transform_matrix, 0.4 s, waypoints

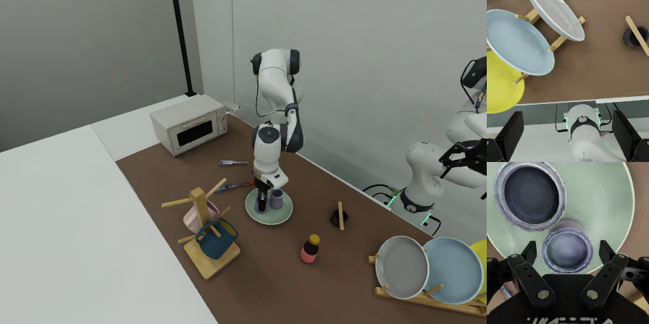R 553 -9 49, 0 1 -100, 74 67 0, 82. L 297 458 351, 0 0 -100, -8 -100 0, 87. Camera 993 370 787, -49 -56 -66, -75 66 0
right matrix: -0.673 0.740 0.001 0.553 0.740 0.673 0.005 -0.009 0.003 0.004 -1.000 0.049; gripper: 0.082
left matrix: 0.997 -0.083 -0.002 0.297 -0.083 -0.997 -0.002 0.458 -0.002 0.002 -1.000 0.351; gripper: 0.087

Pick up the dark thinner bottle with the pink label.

right matrix: -0.688 0.726 0.018 0.551 0.726 0.688 -0.002 -0.006 -0.013 0.012 -1.000 0.101
left matrix: 0.997 -0.083 -0.003 0.297 -0.083 -0.997 -0.002 0.459 -0.003 0.003 -1.000 0.350
